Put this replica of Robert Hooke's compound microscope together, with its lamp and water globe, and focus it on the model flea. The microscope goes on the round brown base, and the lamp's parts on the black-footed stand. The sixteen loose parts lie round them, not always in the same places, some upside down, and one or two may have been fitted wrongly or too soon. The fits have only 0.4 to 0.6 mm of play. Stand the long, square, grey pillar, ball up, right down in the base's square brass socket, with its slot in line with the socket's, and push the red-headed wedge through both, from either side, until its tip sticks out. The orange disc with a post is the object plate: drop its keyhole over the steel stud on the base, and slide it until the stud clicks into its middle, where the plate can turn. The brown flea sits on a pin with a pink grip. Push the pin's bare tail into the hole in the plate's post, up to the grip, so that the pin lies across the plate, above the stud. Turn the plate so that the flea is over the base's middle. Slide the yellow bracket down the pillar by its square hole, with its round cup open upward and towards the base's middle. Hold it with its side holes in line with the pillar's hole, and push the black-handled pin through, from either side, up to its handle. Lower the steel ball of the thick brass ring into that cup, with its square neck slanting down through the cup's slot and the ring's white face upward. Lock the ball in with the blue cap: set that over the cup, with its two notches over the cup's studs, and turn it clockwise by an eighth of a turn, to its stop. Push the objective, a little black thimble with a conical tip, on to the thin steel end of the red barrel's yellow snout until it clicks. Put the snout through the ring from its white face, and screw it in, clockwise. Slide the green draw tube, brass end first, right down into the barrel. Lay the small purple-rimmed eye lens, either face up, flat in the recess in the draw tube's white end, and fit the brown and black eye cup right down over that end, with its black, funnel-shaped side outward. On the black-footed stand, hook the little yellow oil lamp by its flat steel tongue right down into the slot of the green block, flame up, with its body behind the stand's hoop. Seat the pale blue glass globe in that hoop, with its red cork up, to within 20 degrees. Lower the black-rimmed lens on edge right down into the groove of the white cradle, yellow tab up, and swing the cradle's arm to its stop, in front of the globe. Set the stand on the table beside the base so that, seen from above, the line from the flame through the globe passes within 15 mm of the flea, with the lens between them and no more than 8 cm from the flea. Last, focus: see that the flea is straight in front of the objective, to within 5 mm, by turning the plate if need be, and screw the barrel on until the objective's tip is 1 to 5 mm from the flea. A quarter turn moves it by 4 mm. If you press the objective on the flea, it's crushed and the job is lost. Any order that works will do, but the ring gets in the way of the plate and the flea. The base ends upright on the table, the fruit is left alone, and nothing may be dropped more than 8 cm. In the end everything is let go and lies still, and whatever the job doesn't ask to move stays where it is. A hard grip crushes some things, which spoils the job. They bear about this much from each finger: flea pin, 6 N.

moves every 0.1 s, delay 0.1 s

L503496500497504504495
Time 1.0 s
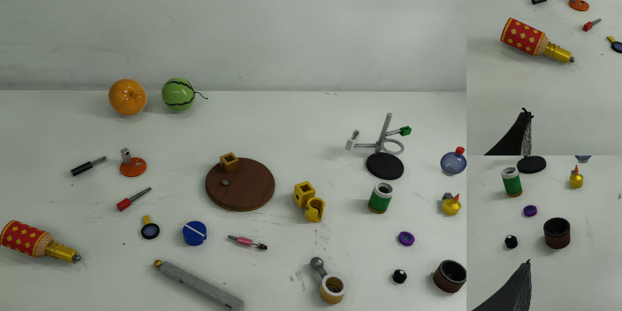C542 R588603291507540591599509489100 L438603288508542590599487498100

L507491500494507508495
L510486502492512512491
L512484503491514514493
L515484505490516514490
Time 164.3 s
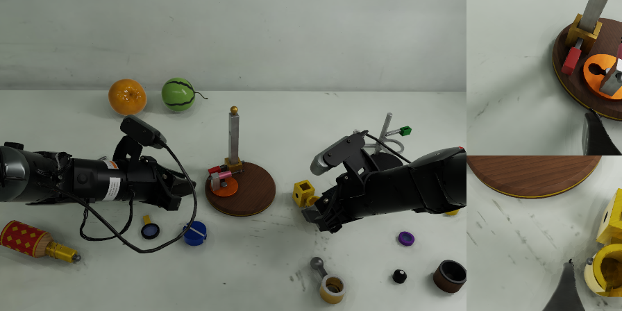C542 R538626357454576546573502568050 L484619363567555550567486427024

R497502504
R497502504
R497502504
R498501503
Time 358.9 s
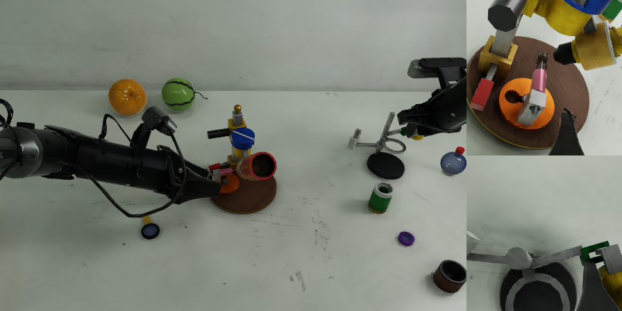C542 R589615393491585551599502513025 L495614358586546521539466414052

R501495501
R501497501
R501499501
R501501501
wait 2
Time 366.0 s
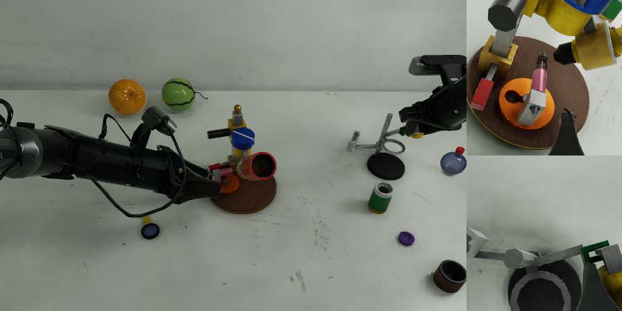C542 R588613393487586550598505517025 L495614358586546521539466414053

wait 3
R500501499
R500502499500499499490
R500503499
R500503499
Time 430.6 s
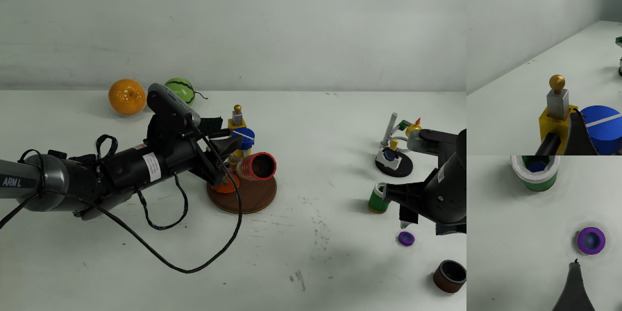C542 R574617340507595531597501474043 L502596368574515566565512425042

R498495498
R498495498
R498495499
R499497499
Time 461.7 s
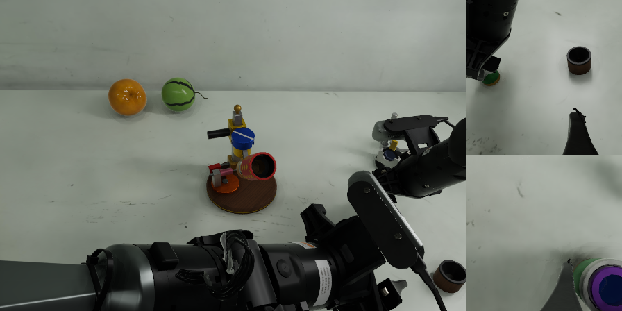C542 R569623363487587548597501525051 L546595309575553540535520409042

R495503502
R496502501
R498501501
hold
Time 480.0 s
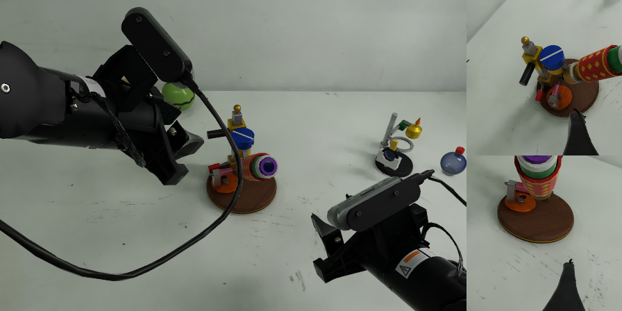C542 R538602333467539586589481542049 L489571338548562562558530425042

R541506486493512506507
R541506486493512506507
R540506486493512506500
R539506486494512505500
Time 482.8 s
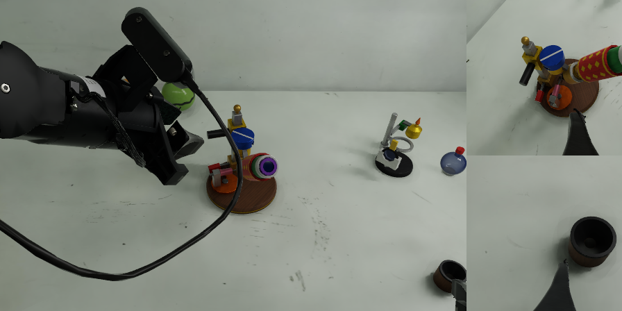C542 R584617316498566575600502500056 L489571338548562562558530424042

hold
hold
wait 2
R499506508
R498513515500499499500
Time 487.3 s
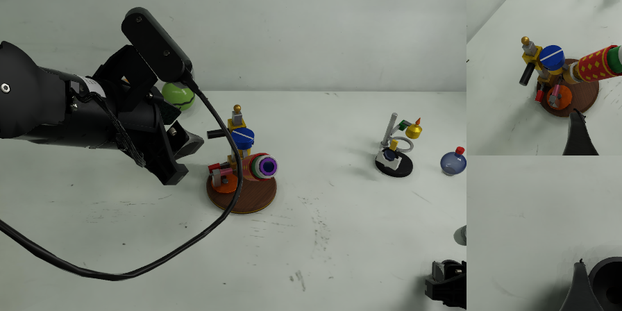C542 R583627328498564577600501501037 L489571338548562562558530425042

R498484501500499501490 L518495472492503499500
R494480506502497501490 L519494468492504498500
R489476512504494501490 L520494465491504498500
R485471515505492500490 L522494461490504498500
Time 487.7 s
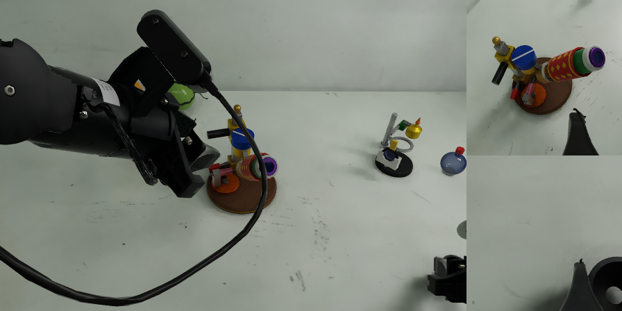C542 R582623329497564577600502502037 L495570329551566555556523421042

R479469518506489500490 L523493459489504498500
R475467519507487499490 L523493459489504498500
R472467519508486499490 L523493459489505497500
R472464518509486498490 L520494462490504498500
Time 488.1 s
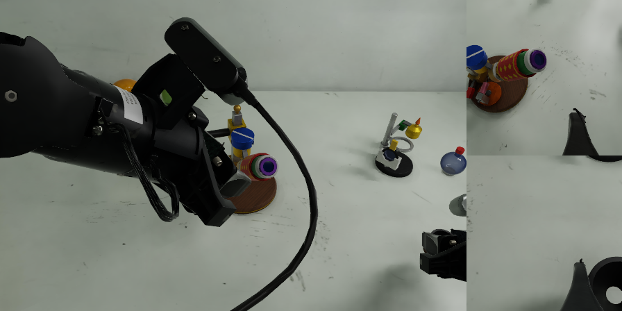C542 R575613335486557581599501516037 L504567315555571544553511416042

R472463517509485498490 L518494464491504498500
R473463516509486497490 L517495467492503498500
R474462514509486496490 L510496478495502499500
R474460512509486495490 L505498488497501500500
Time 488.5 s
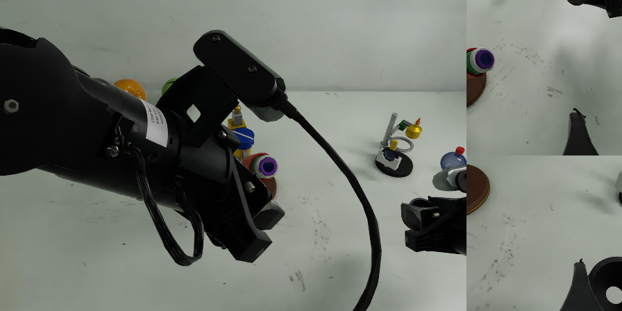C542 R567604340476551583596498529037 L510566306558573536550502413042

R476461510509487495490 L500498496
R477459509509488494490 L500498497
R479458508510488493490 L500499498
R481458507510490492490 L500500498
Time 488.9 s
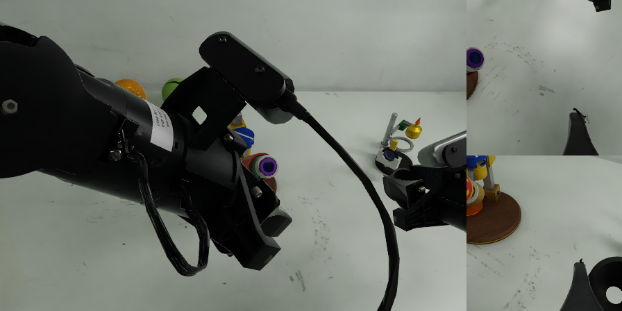C542 R558592343465544583590490543037 L510566305558574534550501413042

R478459505511488491490
R475461504512487490490
R482471503509490493490
R477483502508488494490
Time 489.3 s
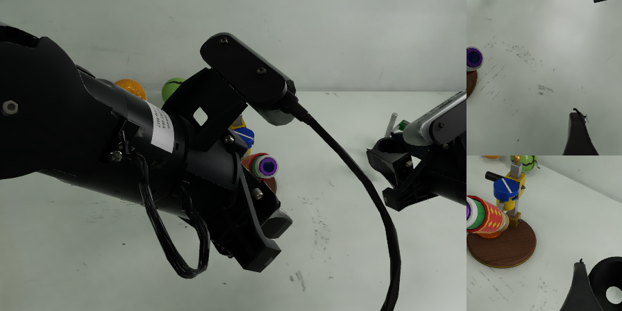C542 R550582345456538581581478554037 L510566304558574534550501413042

R470491500509485495490
R460496499511481495490
R457501497512479495490
R457501497513479496490
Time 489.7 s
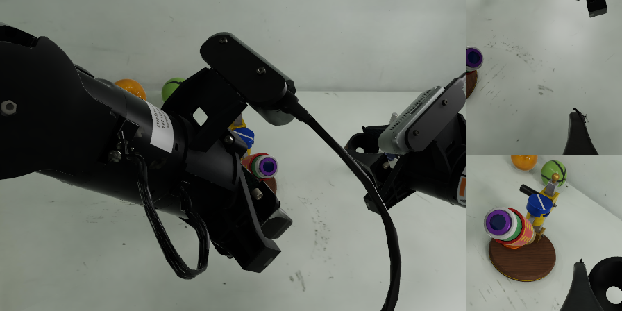C542 R540581344444535575569469565037 L510565304558574534550501413042

R458500496514480497490
R460498495516482499490
R465497495516484500490
R473495497513488500490
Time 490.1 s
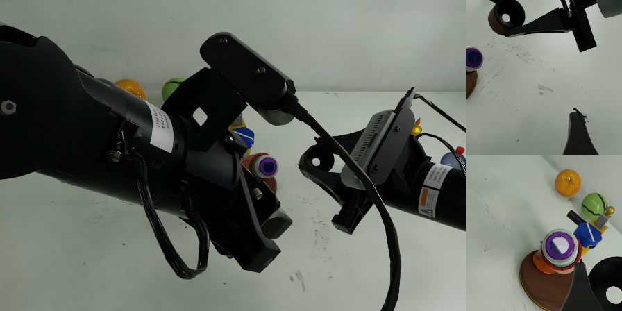C542 R527584341429528565551457574037 L510565304558574534550501413042

R479496498511491501490
R482496500510493501490
R484496500510494501490
R486495501509495501490
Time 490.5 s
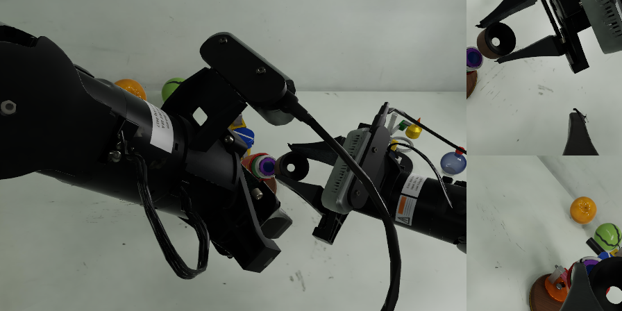C542 R519585339422521559542449575037 L510565304558574534550501413042

R490494501507496501490
R492495504505497501490
R493497505504498501490
R493498506504498501490
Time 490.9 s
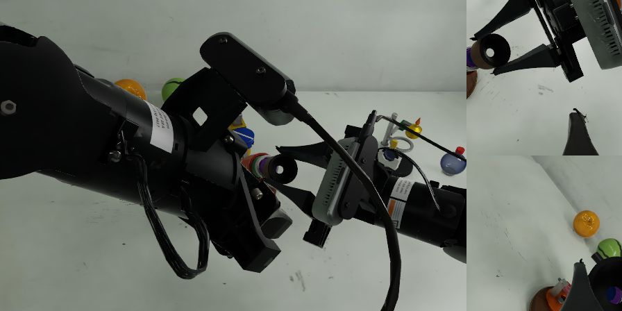C542 R516586339419518556539445574037 L510565304558574534550501413042

R493499506504498502490
R495497506504499502490
R497495504503500501490
R499493504
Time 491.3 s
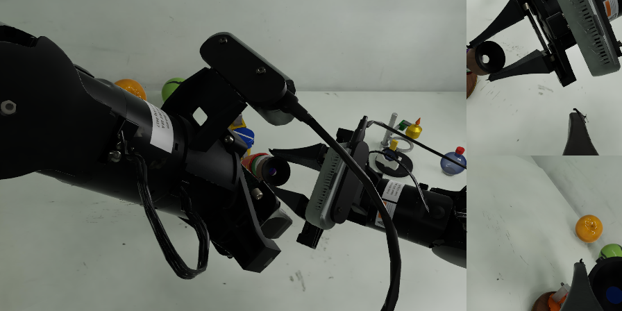C542 R514588340418516554537443573037 L510565304558574534550501413042

R499493503
R500493503
R500493503
R500494503
R500496502
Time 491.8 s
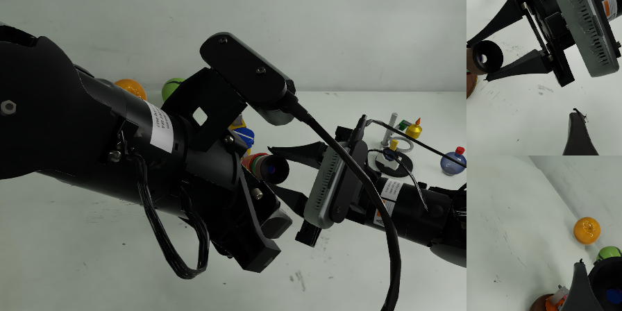C542 R514587340418515555538442572037 L510565304558574534550501413042

R500497501
hold
hold
hold
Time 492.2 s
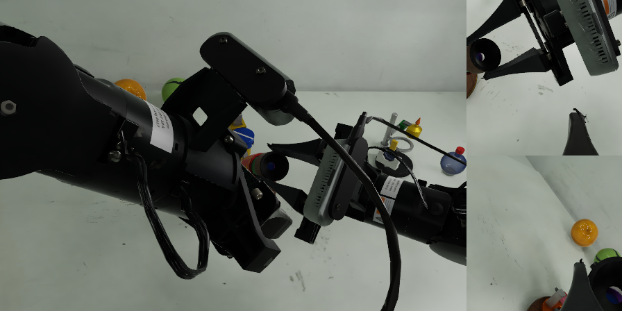C542 R514586341418514555538442572037 L510565304558574534549501413042

hold
hold
R501500502494500499490
R501499504489500497490
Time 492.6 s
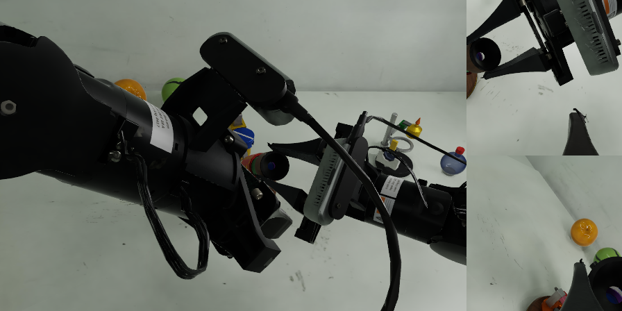C542 R514586341418515555538442572037 L510565304558574534549501413042

R500500504485500495490
R500502503483499494490
R501504503482499493490
R501504503482500493490
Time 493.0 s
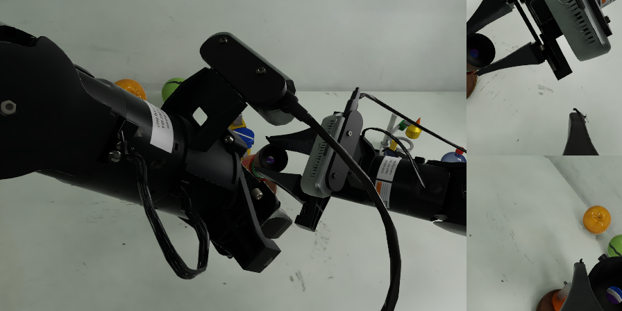C542 R513584342419526552537453580037 L510565304558574534549501413042

R502504504483500493490
R503504504483501493490
R503504502489500495490
R504505501494500496490
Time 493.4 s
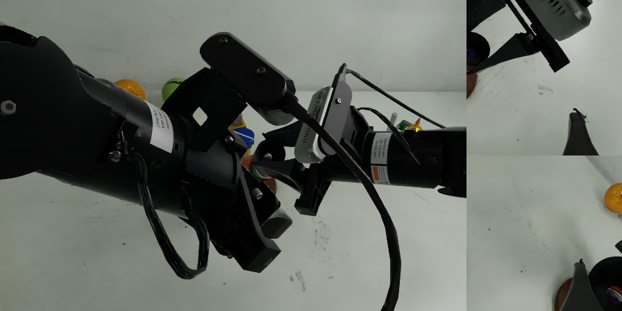C542 R513584343420540545534469589037 L510565304558574534549501413042

R504506501499500497490
R504505502
R504504502
R503504502
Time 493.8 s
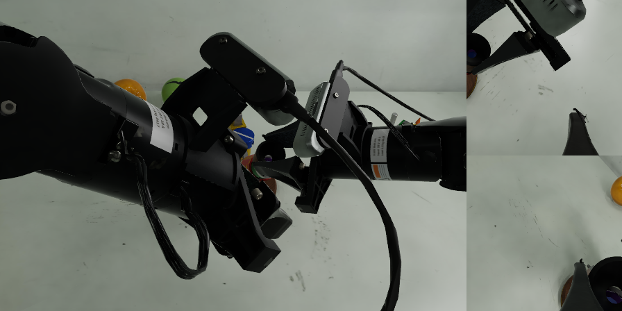C542 R513584343421542544534469589037 L510565304558574534549501413042

R503504502
R503503502
R502503501
R501502500
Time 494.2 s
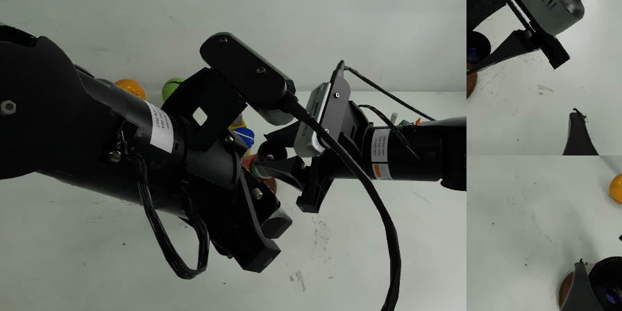C542 R513585344421542545534469589037 L510565304558574534549501413042

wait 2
R500503501
R499504502
R499504503
R499504504499500500490
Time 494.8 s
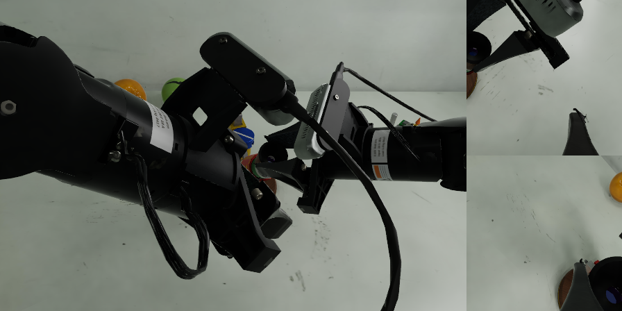C542 R514586344422543545533468589037 L510565304558574534549501413042

R499502504
R499500503
R499500501
R499501500
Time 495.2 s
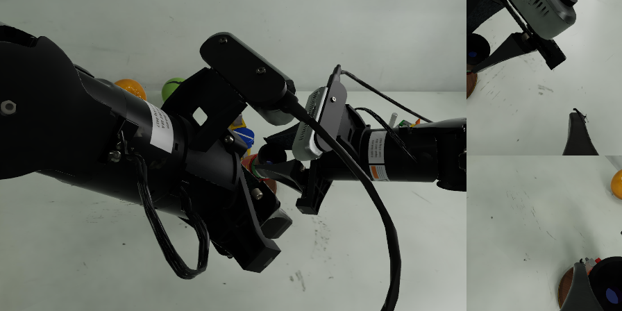C542 R513587345422544545533468589037 L510565304558574534549501413042

R499501499
R499502497
R499501498
R499501498
R499501498
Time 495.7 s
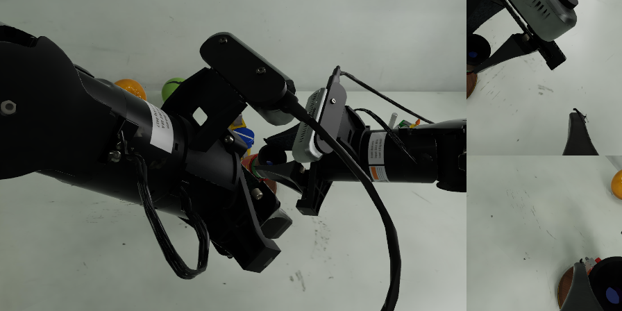C542 R513587345422544545532467589037 L510565304558574534549501413042

R499501498
R499501498
R499500498
hold
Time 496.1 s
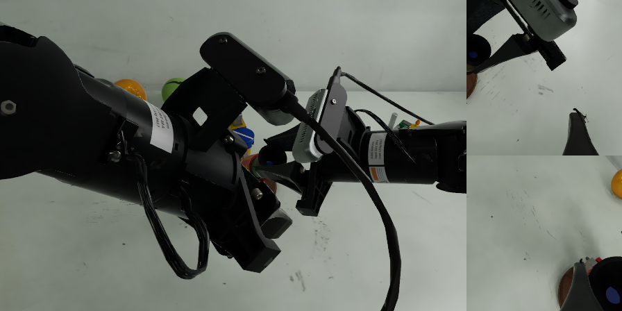C542 R514587344422543545533468589037 L510565304558574534549501413042

hold
hold
R500501499504500501490
R500501498508499502490
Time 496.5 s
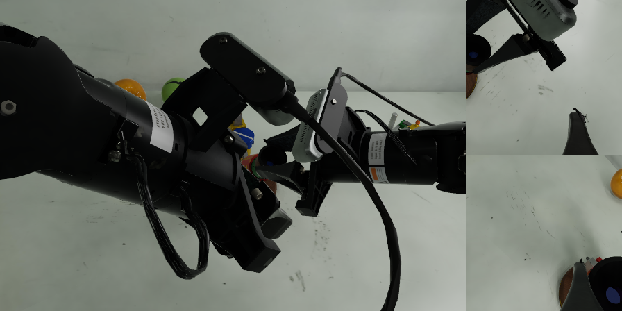C542 R514587344422543545534468589037 L510565304558574534549501413042

R500502498512499503490
R499501498513499503490
R499501498513499504490
R499502498513499504490
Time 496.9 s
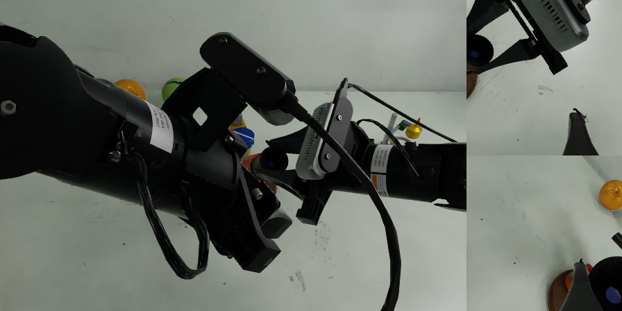C542 R514588344421535550535459584037 L510565304558574534549501413042

R498502498512499504490
R498502498512499504490
R498502499513499504490
R498502499515499505490
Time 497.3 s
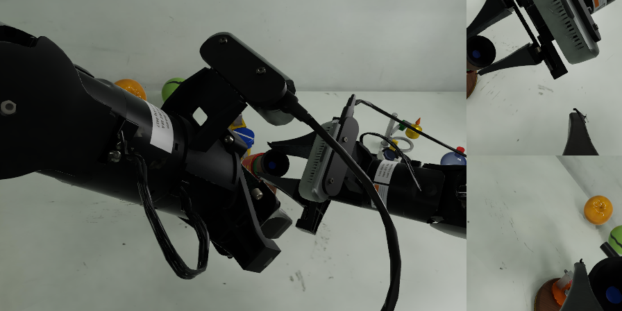C542 R514588344420524554537448577037 L510565304558574534549501413042

R497502500511499504490
R497501501507499503490
R497500501
R498500500
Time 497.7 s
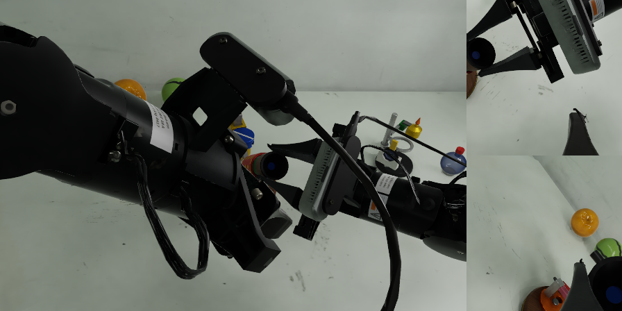C542 R514589344419517556538442572037 L510565304558574534549501413042

R498499499
R498499499
R498499499
R498499499
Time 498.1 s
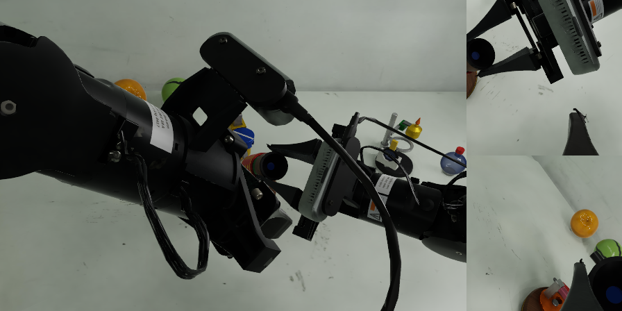C542 R514589344419517556538442572037 L510565304558574534549501413042

hold
hold
hold
hold
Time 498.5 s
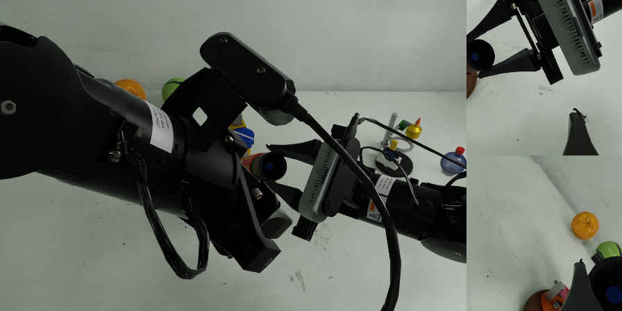C542 R514589344418516556538442572037 L510565304558574534549501413042

R500501502500500499490
R500503505
R500503504
R500503504
R500501502
R500501502
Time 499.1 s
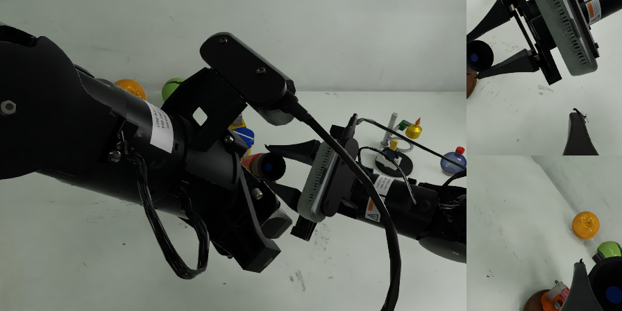C542 R513590344418516555538442572037 L510565304558574534549501413042

R500502502
R500502502
R500501502
R500502502
R500502501
R500502501
R501503501
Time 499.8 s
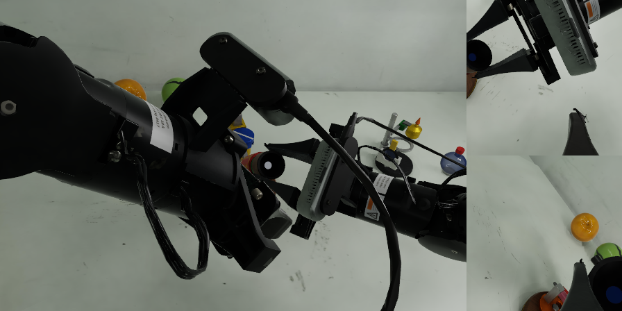C542 R513589344418515555537441572037 L510565304558574534549501413042

R501502501
R501503500
R501502501
R501502501
R501502500499500499514
R500501500499500499513
R500500500500500500512
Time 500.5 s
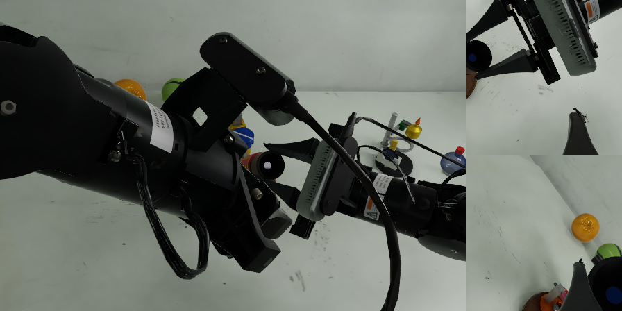C542 R513591345418518555536442573048 L510565304558574534549501413042

R499494499
R504489495503499503500
R509488491503499503500
R508488491503498503500
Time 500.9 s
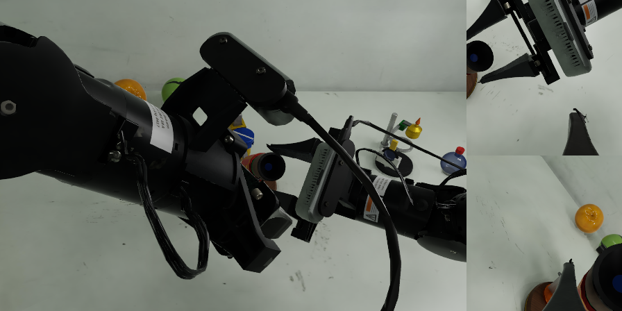C542 R514592345419519556537442573049 L510565304558574534549501413042

R508487488503498503500
R507486487503498503500
R508486487503498503500
R506486488503498503500
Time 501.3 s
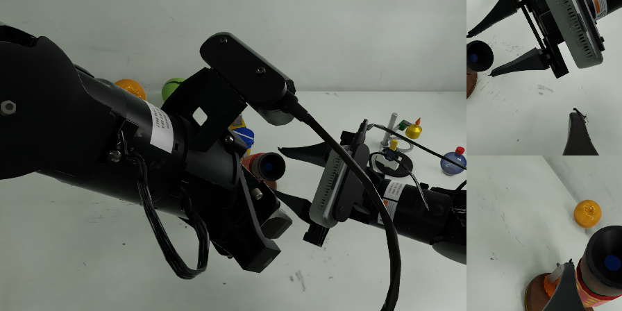C542 R518592343419519556537442573049 L510565304558574534549501413042

R506487488503498503500
R505487488503498504500
R505487488503497504500
R504487489503497503500
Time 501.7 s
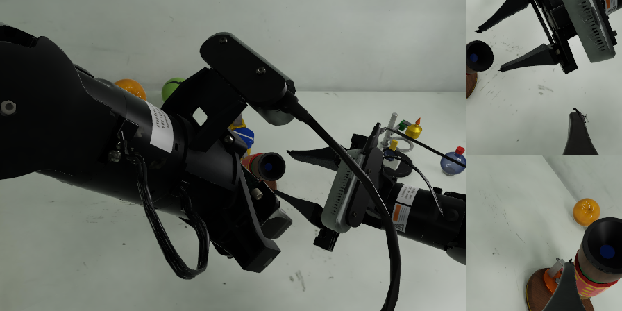C542 R521592341419519556537442573049 L510565304558574534549501413042

R502487491503498503500
R499487493503498503500
R498488493502498503500
R498488494502498503500
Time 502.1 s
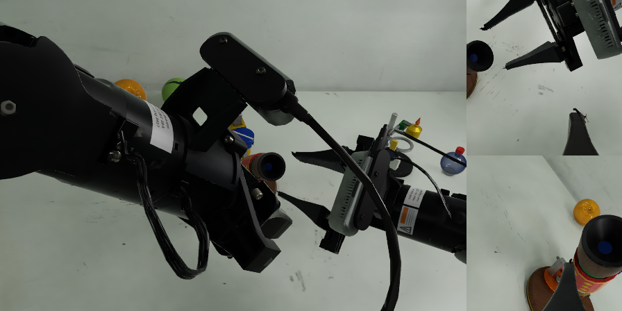C542 R522591341419519556537442573049 L510565304558574534549501413042

R498488494503498503500
R498490495502498503500
R499494497
R500497498
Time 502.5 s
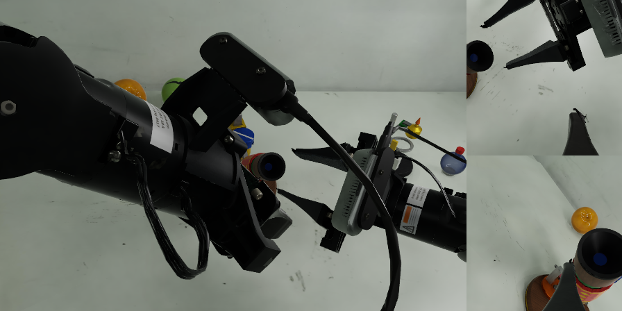C542 R521589339418516555537442572049 L510565304558574534549501413042

hold
hold
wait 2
R506507494499502496508 L497510511499501497500
R512514488499504492508 L494520521498501495500
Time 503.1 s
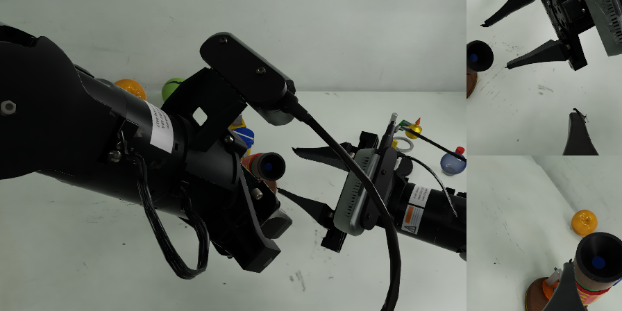C542 R521588339418516554537442573051 L510566304558574534549501413042

R513516488499504490500 L495520523498501494500
R513516492499506488500 L496522528497501493500
R513514496499507487500 L496525532497500493500
R513514496499507486500 L494529536497500492500
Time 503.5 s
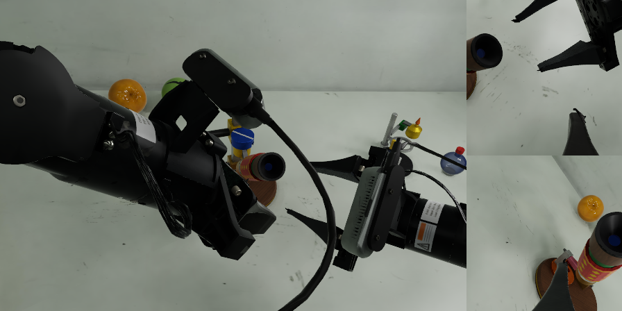C542 R525592334421523557534439572057 L508572311563571531548495412042

R509511498499505490500 L496521526498500494500
R505505504500506490500 L495521527498500494500
R502500509501507490500 L494523529498500493500
R501496513501509488500 L492529535497500492500
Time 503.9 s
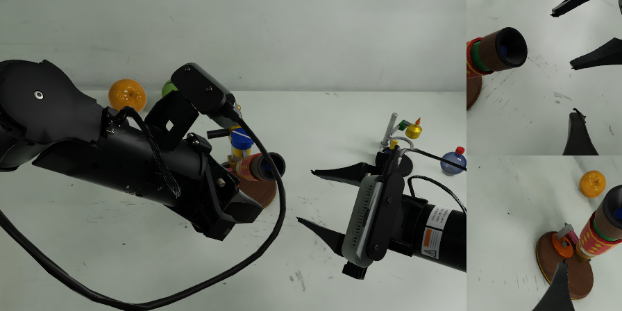C542 R528594334428532561530436570057 L506579319568567528546490412042

R501495512501507491500 L494522526497499494500
R500491511501507491500 L494521525497500494500
R499487511501508491500 L494523526497500493500
R498483512501509489500 L492528532497501492500
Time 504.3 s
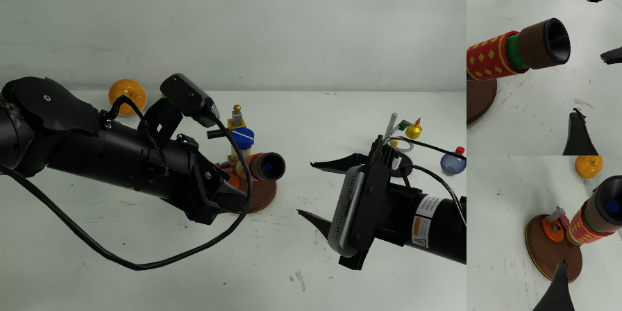C542 R528593336436539566528432567057 L503587329572563528547485413042

R500487509500508492500 L495520524497501494500
R499486503498508492500 L495518524497501493500
R497483498496508491500 L495518527497501492500
R496478496495509490500 L494523532497502491500
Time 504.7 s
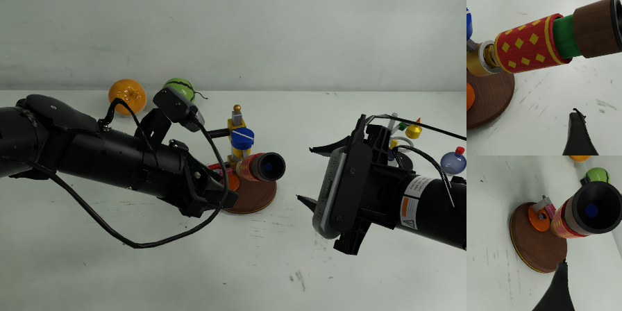C542 R527587338447546571526429565057 L500596338576559525545479413042

R498484498496507493500 L495516524498501493500
R497489494494505493500 L495516524498501493500
R493491490491504492500 L494518527498501492500
R489489486489503491500 L493522532497502490500
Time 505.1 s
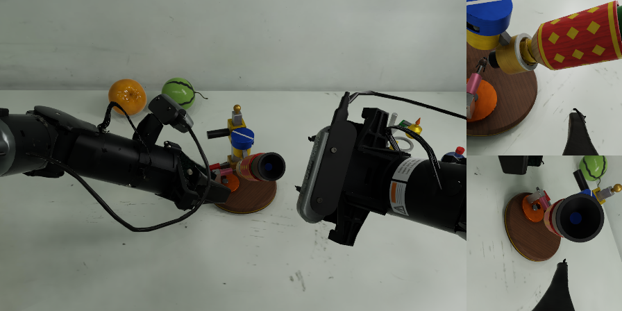C542 R526583337455552573525429566057 L498602345579556524544474414042

R491493488491502494500 L494517524498501492500
R488503496492504494500 L494515522498501492500
R486509505493505492500 L495514521499501492500
R485513510493506491500 L495515522498501492500
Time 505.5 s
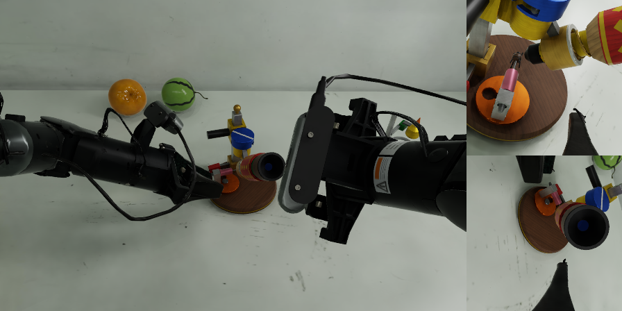C542 R522581335463562569523434571057 L496610354584550522541469414042

R489513508494505492500 L495512517498501494500
R491512508496505493500 L497505510499501496500
R492510509498504494500 L499499504500501497500
R492509509498504495500 L500497502500501497500
